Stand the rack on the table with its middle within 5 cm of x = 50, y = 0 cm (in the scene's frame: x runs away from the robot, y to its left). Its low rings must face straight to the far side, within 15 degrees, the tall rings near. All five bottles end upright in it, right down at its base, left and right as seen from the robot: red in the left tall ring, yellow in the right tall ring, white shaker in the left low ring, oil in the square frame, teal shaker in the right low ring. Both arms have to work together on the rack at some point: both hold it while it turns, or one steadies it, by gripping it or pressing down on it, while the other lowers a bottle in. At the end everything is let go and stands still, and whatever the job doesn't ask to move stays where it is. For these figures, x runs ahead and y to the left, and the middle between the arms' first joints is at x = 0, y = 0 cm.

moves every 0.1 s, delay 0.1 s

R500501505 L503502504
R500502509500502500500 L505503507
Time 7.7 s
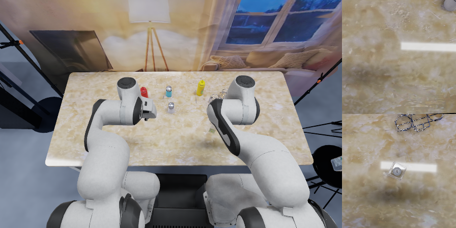C563 R566719356499600499600501499078e566634242 L457723357498600496600502496077e455633246

R501503516500506500500 L513508516497497500500
R501504520500509499500 L518512523494494500500
R501503521500511499500 L522515528492492500485
R500503519500512499500 L522515527492491499485
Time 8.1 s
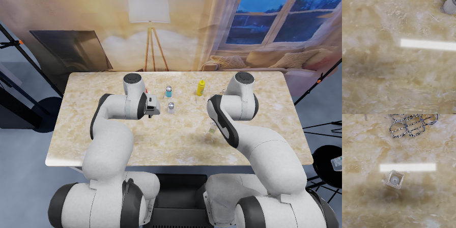C563 R567720361499600500600501491078e565632247 L461726362498600492600502500077e456630254

R501502516500510499500 L519512521493493499500
R500503517499511499500 L519512520493493499508
R500504519499513499500 L521514522492491499500
R500504520500511499500 L521516523492492498500
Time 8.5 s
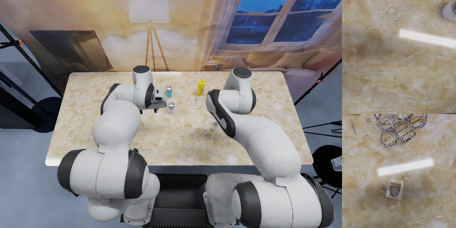C563 R567721369501600499596499472078e564629256 L471733372501598480599501514063e457628276

R501504518500511499460 L521516523492493498500
R501504518500513499460 L521515522493492498500
R501504518500512499474 L521514521493492498500
R500505519500511499500 L521515523492492497500
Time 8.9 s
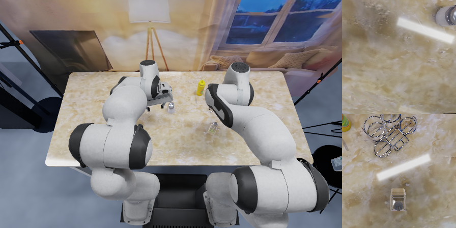C563 R568723376501600499589498455034e564628265 L479740381507595470597501525063e459630294

R500505518499512499510 L521515523492491497500
R501505519499512499500 L521514523493492497500
R501505519499512499500 L522515523493493497500
R501505519500512499500 L521514524492492497500
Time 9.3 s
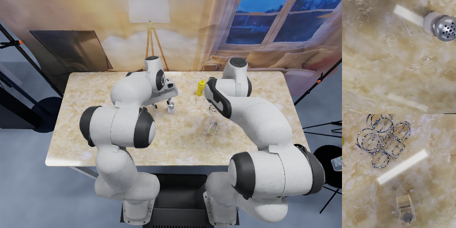C563 R568725384502600497580497440037e564627274 L488746390515591461593500536063e460635310

R500505518500511499500 L519513524493492497500
R501506520499513499500 L519514524493492496500
R502507523499516499500 L520513524493492496500
R501505517499510499500 L513509518495495497500
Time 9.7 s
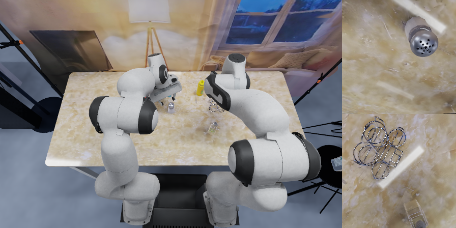C563 R569727391502600497566496425037e565628282 L496752399524586455588500548063e461642322

R502505518499510499500 L509507514
R503505521499516499500 L508504511
R504507528498518499500 L507503508
R504509528498518499500 L503504503
